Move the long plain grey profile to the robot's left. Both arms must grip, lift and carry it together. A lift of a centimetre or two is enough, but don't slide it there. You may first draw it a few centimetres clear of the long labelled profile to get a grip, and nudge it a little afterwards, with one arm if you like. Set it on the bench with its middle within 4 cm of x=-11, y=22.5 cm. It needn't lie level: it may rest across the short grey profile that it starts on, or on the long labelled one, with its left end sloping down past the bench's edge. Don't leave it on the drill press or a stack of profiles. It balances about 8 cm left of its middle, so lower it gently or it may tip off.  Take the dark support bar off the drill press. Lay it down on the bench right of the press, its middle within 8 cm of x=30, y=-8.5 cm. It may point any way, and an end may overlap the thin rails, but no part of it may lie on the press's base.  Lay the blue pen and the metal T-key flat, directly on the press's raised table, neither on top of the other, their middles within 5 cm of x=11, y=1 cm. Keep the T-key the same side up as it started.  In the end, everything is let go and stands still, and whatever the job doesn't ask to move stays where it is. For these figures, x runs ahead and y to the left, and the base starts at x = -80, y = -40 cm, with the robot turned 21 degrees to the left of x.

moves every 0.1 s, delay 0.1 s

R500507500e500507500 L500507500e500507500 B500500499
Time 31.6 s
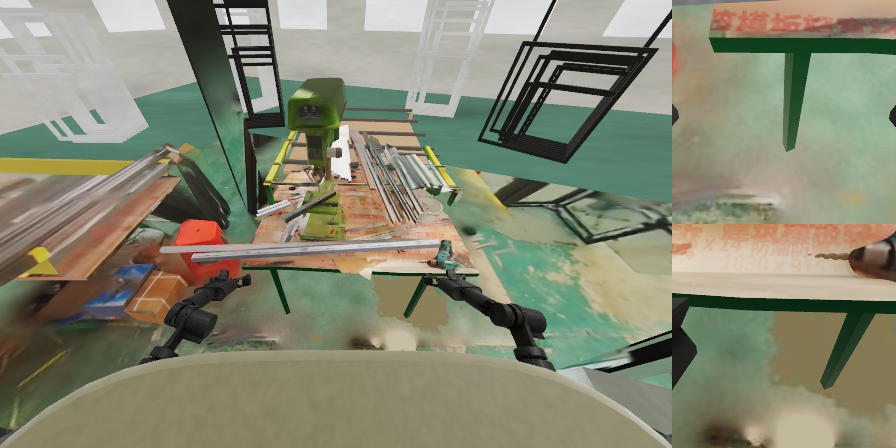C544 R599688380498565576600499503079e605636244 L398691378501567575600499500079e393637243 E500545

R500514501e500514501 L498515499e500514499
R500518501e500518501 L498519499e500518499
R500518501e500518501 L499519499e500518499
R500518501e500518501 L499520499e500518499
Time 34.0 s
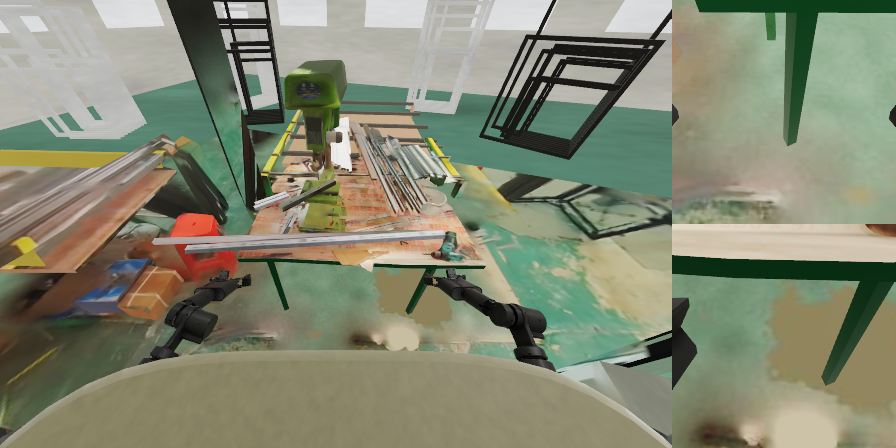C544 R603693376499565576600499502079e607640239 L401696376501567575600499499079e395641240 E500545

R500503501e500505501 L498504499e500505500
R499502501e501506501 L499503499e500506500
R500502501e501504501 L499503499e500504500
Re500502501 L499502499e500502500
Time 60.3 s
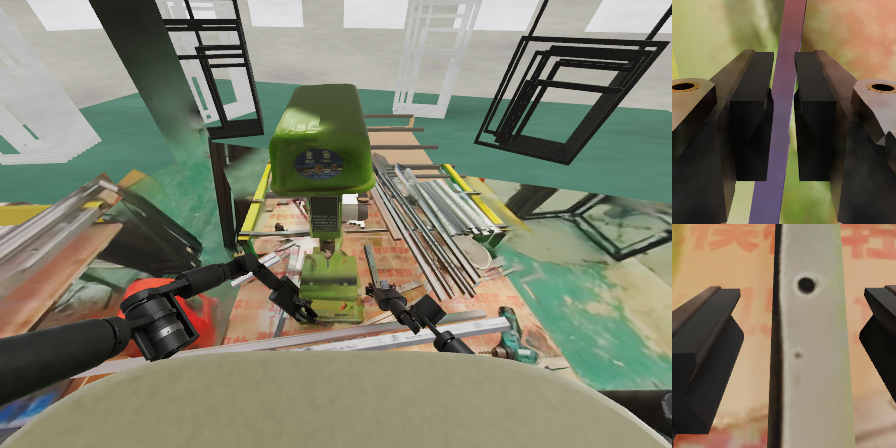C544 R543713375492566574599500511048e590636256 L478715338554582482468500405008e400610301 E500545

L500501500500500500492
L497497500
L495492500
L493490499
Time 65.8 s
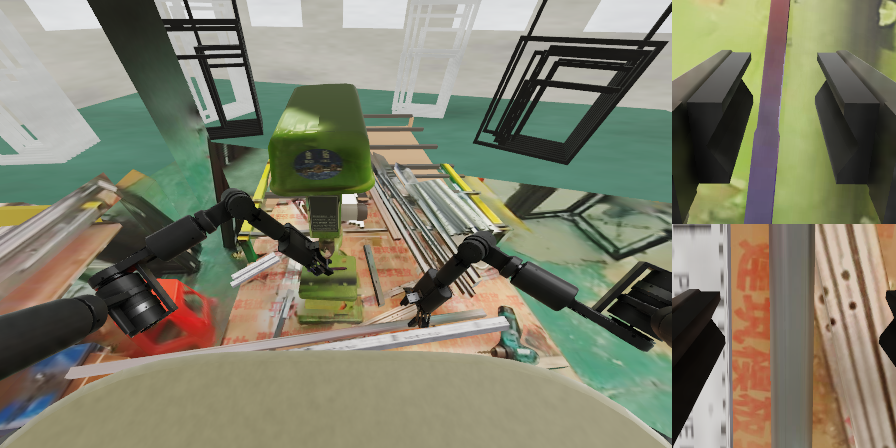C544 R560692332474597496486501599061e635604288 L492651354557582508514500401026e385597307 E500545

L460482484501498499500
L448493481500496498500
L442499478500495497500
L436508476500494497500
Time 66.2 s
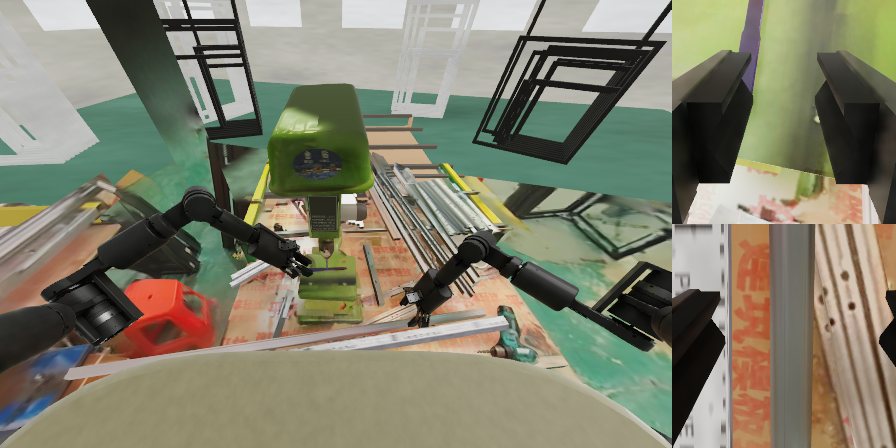C544 R560692332474597496486500599061e635604289 L471646346559580512519501402026e365598298 E500545

L434512476501493497500
L433514476501493497500
L434514476500494497500
L434517475499495499531
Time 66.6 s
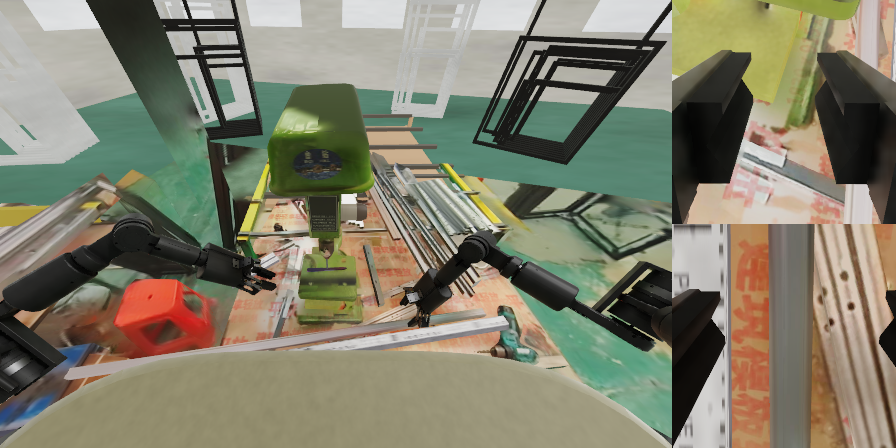C544 R560692332474597496486500599061e635604289 L444650337562576519528501404026e341598275 E500545

L435519475499496501531
L436523476498499505523
L437527476497501508506
L438528477497502510500
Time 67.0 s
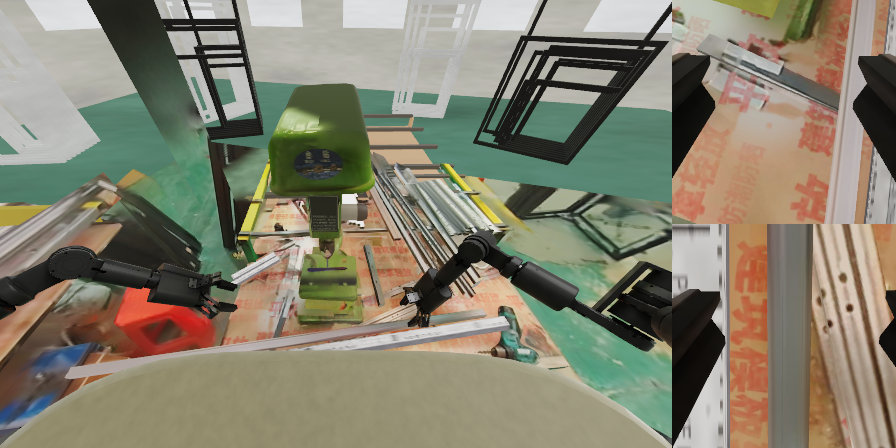C544 R560691332474597496486500599061e635604289 L417659327557580519529502404056e326588256 E500545

L438529477496503511500
L438529477496504511500
L439529477496503511500
L439529477496503511500e493475489
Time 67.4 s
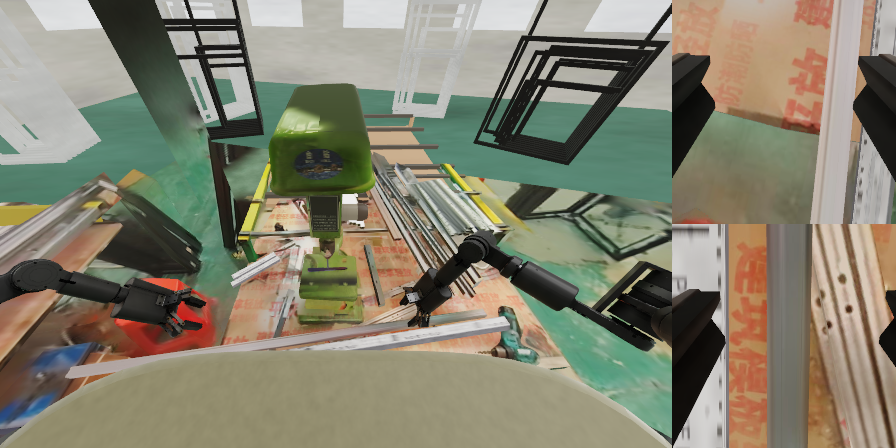C544 R560691332474597496486500599061e635604289 L390671319544589513523502403056e321578248 E500545

L438529477496504511500e495481490
L438529478496503512500
L439529478497503512500
L439526480497503514500
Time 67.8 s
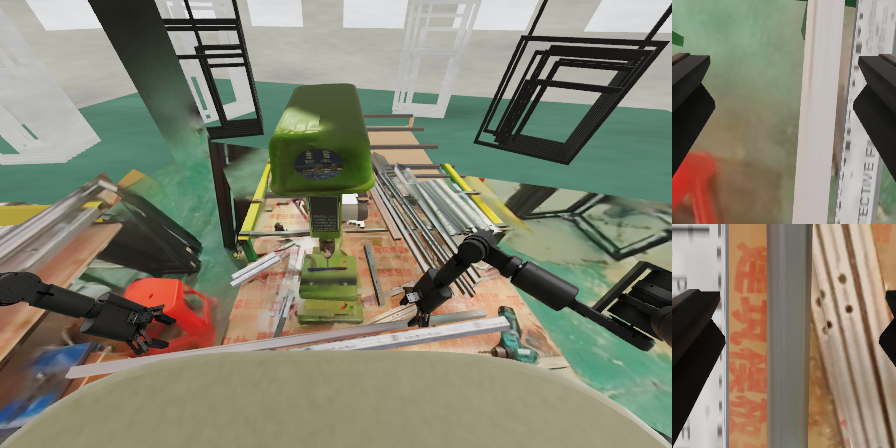C544 R560691332474597496486500599061e635604289 L364683310528596507517502402056e320572244 E500545

L440524481496502517500
L440521484496502520500
L441519486497503521500
L444517488497503521500
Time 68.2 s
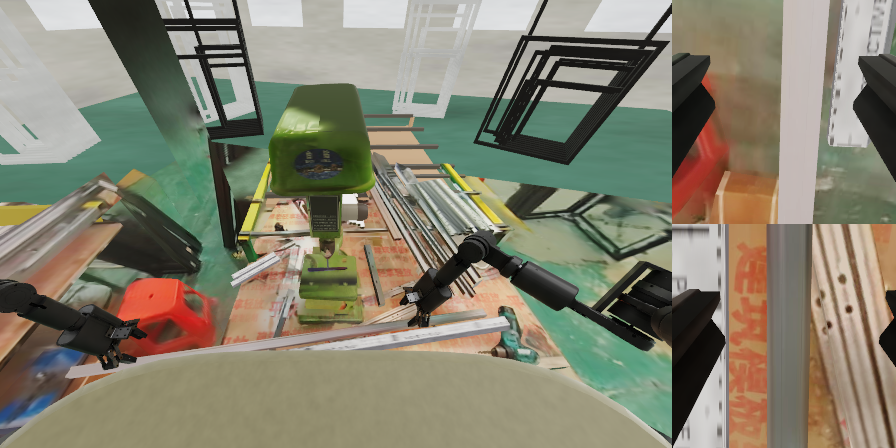C544 R560691332474597496486500599061e635604288 L339692303501600501514501401056e319570246 E500545

L447515489497502520500e501502516
L457509496498503517500
L468509496498502513500
L484505500500501506500
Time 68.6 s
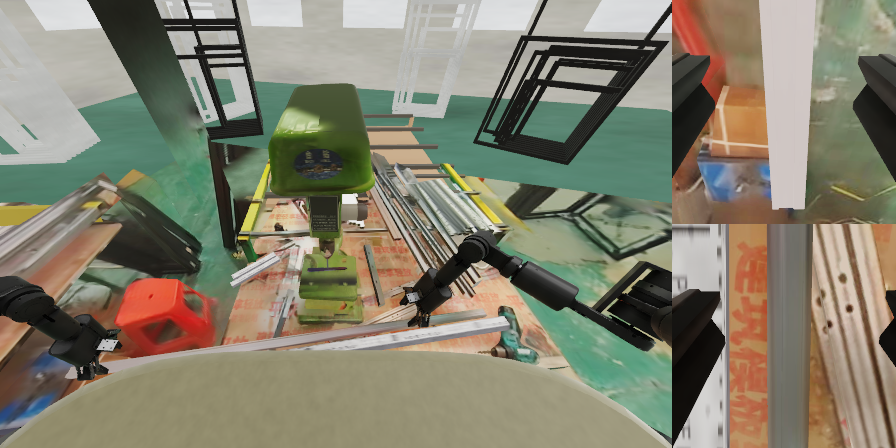C544 R560691332474597496486500599061e635604289 L320697299475597497511500401056e320570249 E500545

L496502501
hold
hold
hold
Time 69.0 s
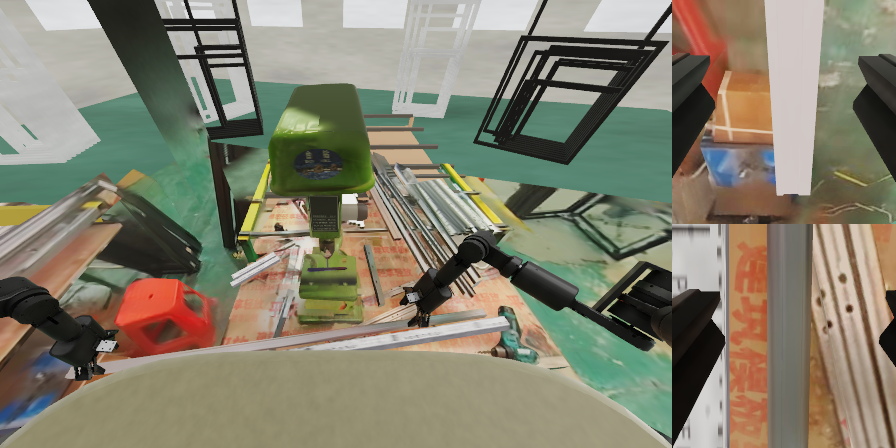C544 R560691332474597496486500599061e635604289 L319697299475597497511500401056e320573249 E500545

hold
L501507499
L501513497500499500500
L501519497500498499500
L501522498
L502522499
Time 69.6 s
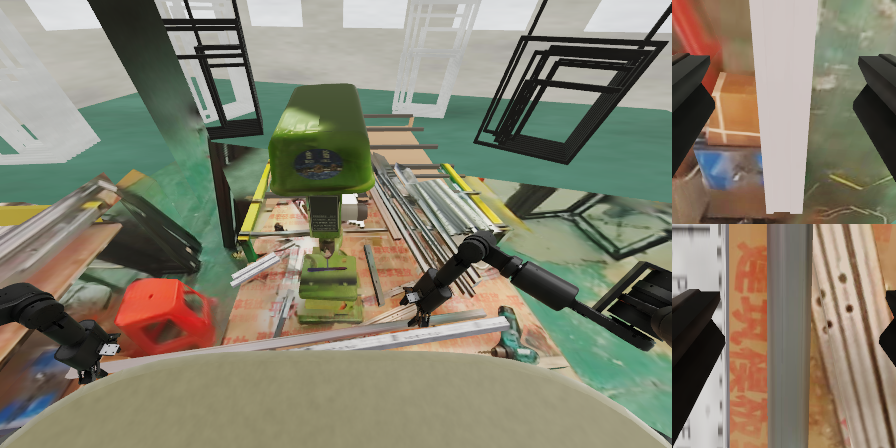C544 R560691332474597496486500599061e635604289 L319704298475597496513500401056e321579248 E500545

L501520500500499499500
L500516501
L500512501
L500506501
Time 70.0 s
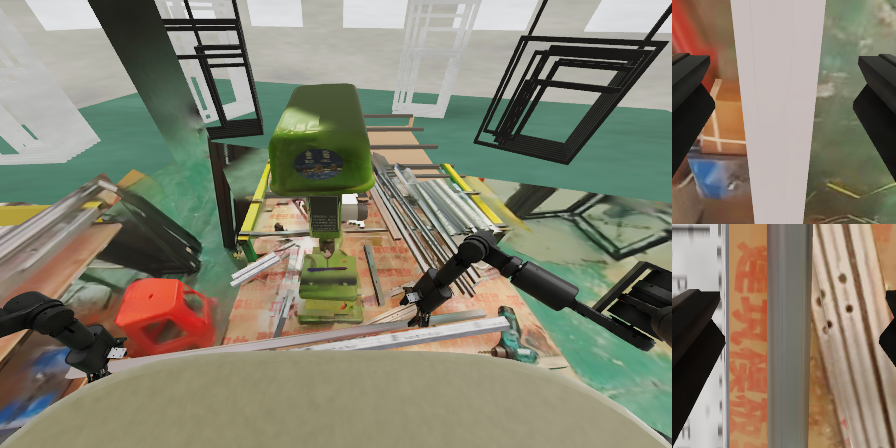C544 R560691332474597496486500599061e635604289 L319711298476597496514500401056e323585247 E500545

L500502500
L500501500500501500460
L500500500500500500460
L500500501500500500460
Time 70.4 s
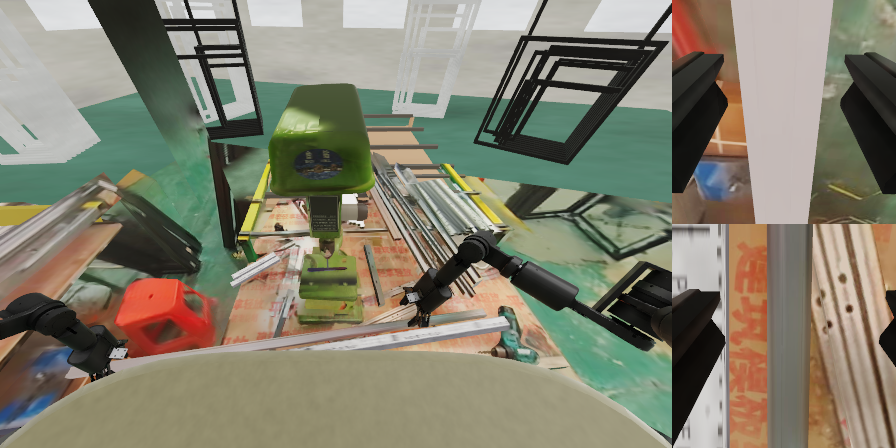C544 R560691332474597496486500599061e635604289 L319712298476597497513500401027e323586247 E500545

L500500501500500500473
L500500500500500500473
L500501500500500500473
hold
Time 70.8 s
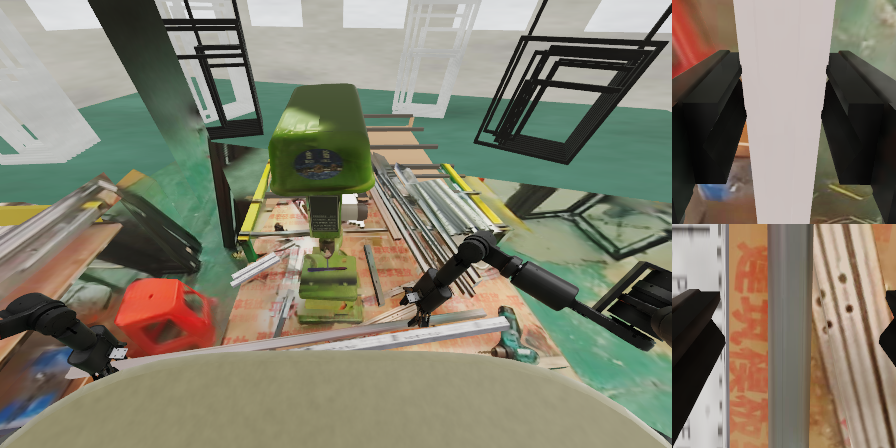C544 R560691332474597496486500599061e635604289 L319712298476597496513500401028e323586248 E500545

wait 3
L500501502
L500502504
L499504506
L500506506
L500509506
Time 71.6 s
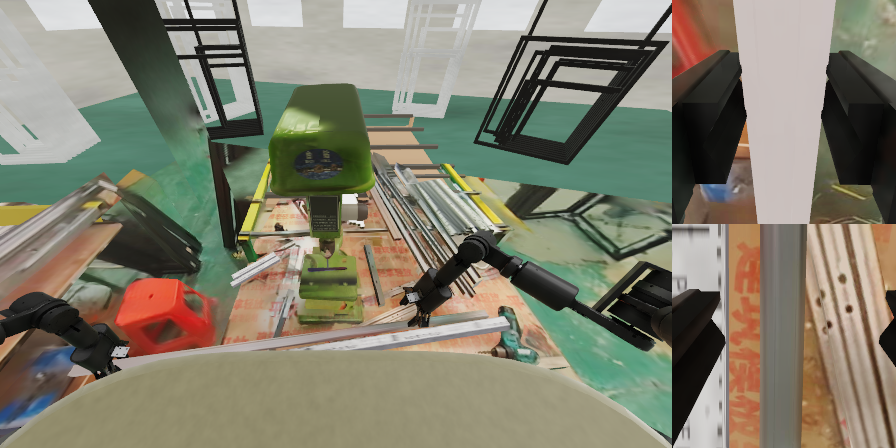C544 R560691332474597496486500599061e635604289 L319713300476597496512499401028e324588248 E500545

L500511505501499498490
L500511505501498498490
L500511504501498498490
L501511505501498498490
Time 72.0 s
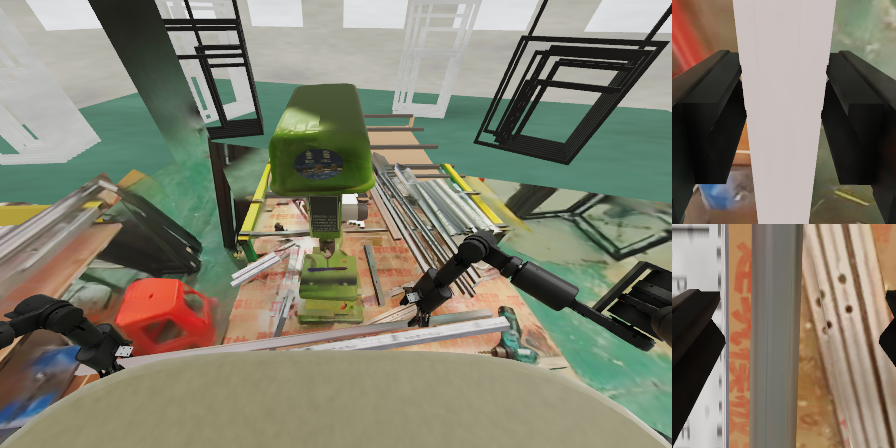C544 R560691332474597496486500599061e635604289 L318718301478598497511499401028e326592249 E500545

L500510504
L501508504501498498490
L501507503
L500504502
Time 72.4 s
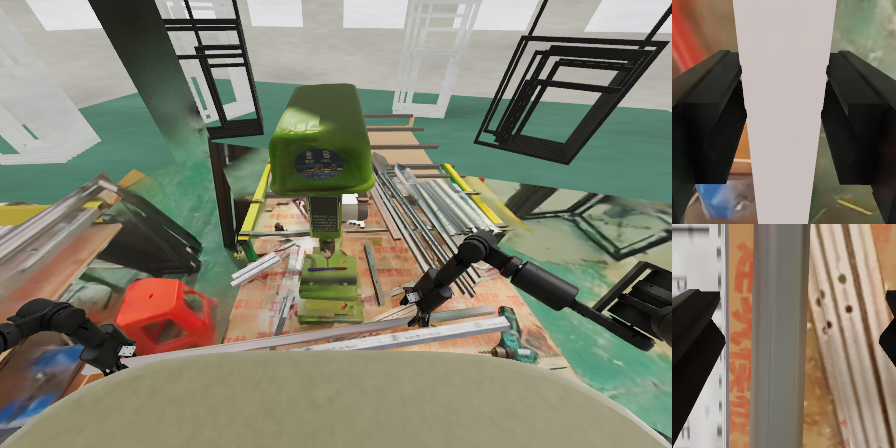C544 R560691332474597496486500599061e635604289 L318721302480598497512499401028e327594250 E500545

hold
hold
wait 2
R501505501500501500494
R501510502500502500494
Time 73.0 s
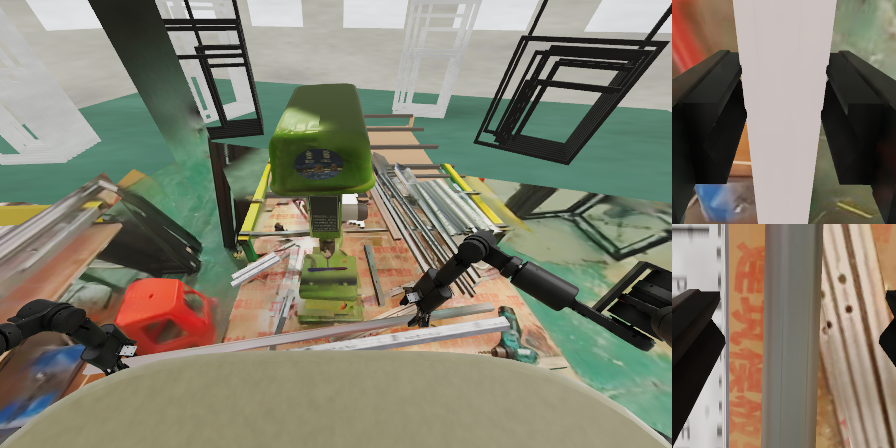C544 R560692332474596497486500599061e635604288 L318721303480598497512499401028e328595250 E500545

R501513502500502500495
R501515501
R499516501499501500500
R499517500
